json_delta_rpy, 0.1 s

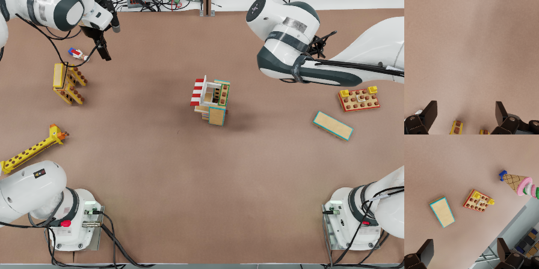R 436 -355 285, -3 -71 -71, 63 -56 53, 88. L 581 416 204, 0 0 -100, -94 -34 0, 82. Camera -89 23 1038, 35 1 -94, 0 -100 -1

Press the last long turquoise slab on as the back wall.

{"right": {"position": {"x": -3.4, "y": -11.5, "z": -9.1}, "rotation": {"roll": 0.3, "pitch": 2.1, "yaw": 0.2}}, "left": {"grip": 0.91}}
